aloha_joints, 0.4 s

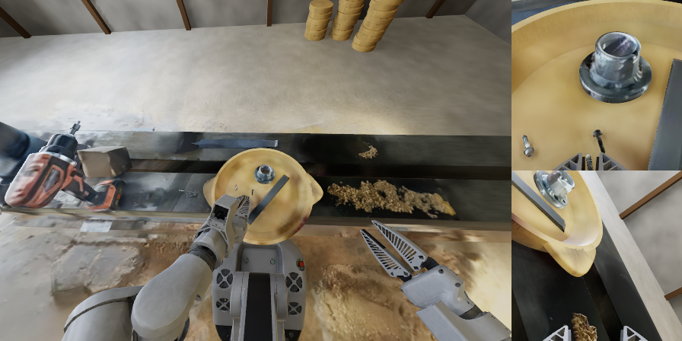R joints -122 -45 20 -115 -11 9 22, 274 -302 110, 85 39 -35, 50 -40 77, 33. L joints 67 24 26 -115 -66 66 44, 362 56 56, 69 -23 -69, -31 -95 0, 7. Base. Camera 215 3 563, 45 4 -89, 4 -100 -2
[1.164, 0.425, 0.447, -2.003, -1.145, 1.154, 0.763, 0.06, -2.136, -0.781, 0.347, -2.011, -0.187, 0.153, 0.385, 0.27, 0.000, 0.000, 0.000]

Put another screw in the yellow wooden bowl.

[1.154, 0.464, 0.493, -1.981, -1.147, 1.091, 0.744, 0.05, -2.136, -0.781, 0.347, -2.011, -0.187, 0.153, 0.385, 0.28, 0.000, 0.000, 0.000]
